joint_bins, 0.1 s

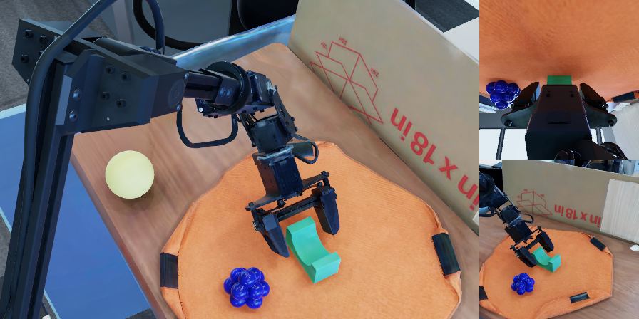R joints 28 34 11 -37 74 -40, 310 44 23, -4 -70 -71, 100 -6 0, 56. Camera 71 -219 580, 33 54 -78, 86 -52 0

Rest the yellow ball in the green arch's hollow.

128 121 127 136 132 127 254
